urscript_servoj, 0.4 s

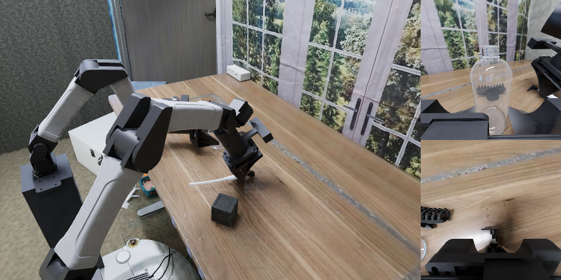R joints 19 135 112 -41 15 29, 509 -100 18, 49 -11 -86, -24 -97 -1, 27. L joints -9 134 62 72 23 0, 548 96 35, 84 -53 0, -53 -84 0, 74. Camera 97 -627 603, 42 71 -56, 86 -51 0
servoj([0.3283, 2.3559, 1.9585, -0.7112, 0.2673, 0.5101]) # right
rq_move(161) # right
servoj([-0.1587, 2.3460, 1.0787, 1.2631, 0.4096, 0.0042]) # left
rq_move(0) # left

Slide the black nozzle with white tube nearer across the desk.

servoj([0.3627, 2.2110, 1.6998, -0.5225, 0.2724, 0.5550]) # right
rq_move(223) # right
